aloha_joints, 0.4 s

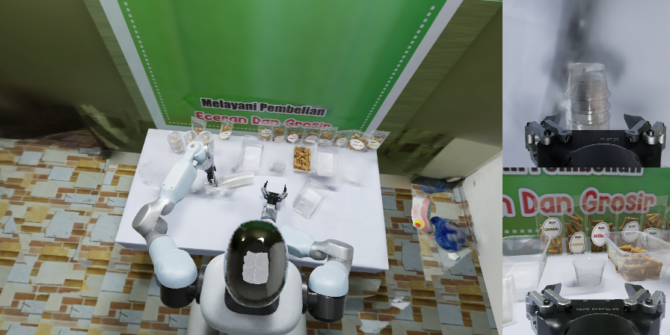R joints -28 69 -53 75 51 21 68, 584 -92 63, 96 -15 -25, -15 -99 0, 92. L joints 12 -58 13 -66 -153 -32 -82, 566 223 83, 6 -20 -98, 97 24 1, 92. Camera -90 11 1477, 47 2 -88, 8 -100 2
[0.202, -1.014, 0.228, -1.158, -2.675, -0.555, -1.437, 0.89, -0.487, 1.212, -0.916, 1.310, 0.889, 0.369, 1.183, 0.89]

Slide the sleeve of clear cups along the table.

[0.230, -1.036, 0.224, -1.096, -2.678, -0.508, -1.386, 0.87, -0.487, 1.212, -0.916, 1.310, 0.889, 0.369, 1.183, 0.89]
